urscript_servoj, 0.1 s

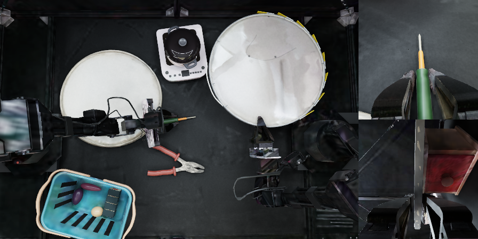R joints 35 24 47 122 -100 76, 60 -236 120, 100 4 -1, -1 -1 -100, 10. L joints 9 27 46 0 -46 1, 71 12 13, 15 -88 -45, -99 -16 0, 15. Camera -2 8 857, 9 -2 -100, -1 -100 1
servoj([0.6133, 0.4253, 0.8217, 2.1329, -1.7494, 1.3222]) # right
rq_move(208) # right
servoj([0.1499, 0.4690, 0.8037, -0.0066, -0.8102, 0.0258]) # left
rq_move(187) # left

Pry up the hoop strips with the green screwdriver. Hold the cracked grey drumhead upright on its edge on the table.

servoj([0.6157, 0.3368, 0.8327, 2.1172, -1.7882, 1.2544]) # right
rq_move(255) # right
servoj([0.1510, 0.3832, 0.8196, -0.0033, -0.7356, 0.0192]) # left
rq_move(255) # left
